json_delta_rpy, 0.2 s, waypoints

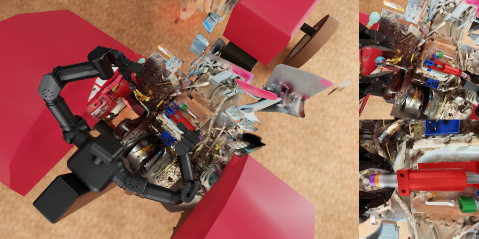R 486 -316 186, 27 -7 -96, 96 -4 27, 39. L 467 173 488, 4 -25 -97, -96 -28 3, 52. Camera 324 -289 1586, 12 10 -99, 66 -76 0

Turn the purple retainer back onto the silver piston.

{"right": {"position": {"x": 0.6, "y": 7.5, "z": 0.2}, "rotation": {"roll": 0.0, "pitch": 0.0, "yaw": 0.2}, "grip": 0.27}, "left": {"position": {"x": -0.1, "y": -0.2, "z": 0.0}}}
